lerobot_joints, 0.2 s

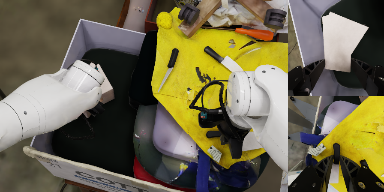R joints 5 -59 -21 -73 20 22 68, 507 -135 397, 3 8 -100, 96 27 5, 15. L joints 14 -66 25 -51 -112 47 27, 564 262 231, 24 22 -95, -25 -93 -28, 71. Camera 174 -26 1258, 40 10 -91, 25 -97 0
{"right_j1.pos": 4.7, "right_j2.pos": -59.3, "right_j3.pos": -21.1, "right_j4.pos": -73.1, "right_j5.pos": 20.3, "right_j6.pos": 22.1, "right_j7.pos": 68.2, "right_grip.pos": 17, "left_j1.pos": 14.1, "left_j2.pos": -65.7, "left_j3.pos": 24.8, "left_j4.pos": -51.1, "left_j5.pos": -111.9, "left_j6.pos": 46.8, "left_j7.pos": 27.0, "left_grip.pos": 79}

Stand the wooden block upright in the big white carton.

{"right_j1.pos": 6.2, "right_j2.pos": -59.1, "right_j3.pos": -20.9, "right_j4.pos": -73.7, "right_j5.pos": 20.4, "right_j6.pos": 22.5, "right_j7.pos": 69.6, "right_grip.pos": 0, "left_j1.pos": 14.5, "left_j2.pos": -66.8, "left_j3.pos": 23.4, "left_j4.pos": -52.7, "left_j5.pos": -124.5, "left_j6.pos": 44.7, "left_j7.pos": 39.7, "left_grip.pos": 72}
